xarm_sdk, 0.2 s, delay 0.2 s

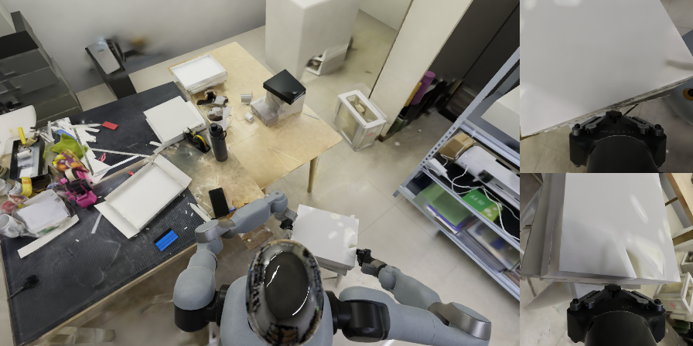R 377 -425 -111, 66 23 -72, 75 -21 62, 0. L 460 -100 -107, -5 -34 -94, -84 52 -14, 0. Camera -92 35 1283, 55 4 -84, 6 -100 0
right.set_servo_cartesian([376.7, -424.6, -111.3, 139.0, -18.1, 89.5])
right.set_gripper_position(0)
left.set_servo_cartesian([460.4, -99.9, -107.5, -171.7, -18.1, -124.4])
left.set_gripper_position(0)

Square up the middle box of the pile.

right.set_servo_cartesian([364.7, -400.3, -111.3, 138.5, -20.8, 88.7])
left.set_servo_cartesian([456.7, -122.1, -105.0, -168.7, -19.1, -129.2])
